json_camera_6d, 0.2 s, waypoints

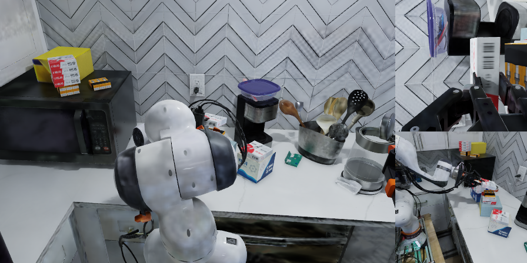R 31 -36 1188, 63 -17 76, -12 94 31, 24. Camera 835, 1 -86 -51
{"arm": {"position": [0.031, -0.036, 1.188], "rotation": [0.765, 0.291, -0.575, -0.124, 0.942, 0.313], "gripper": 0.024}}

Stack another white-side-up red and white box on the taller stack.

{"arm": {"position": [0.031, -0.035, 1.184], "rotation": [0.766, 0.289, -0.574, -0.122, 0.943, 0.311], "gripper": 0.000}}
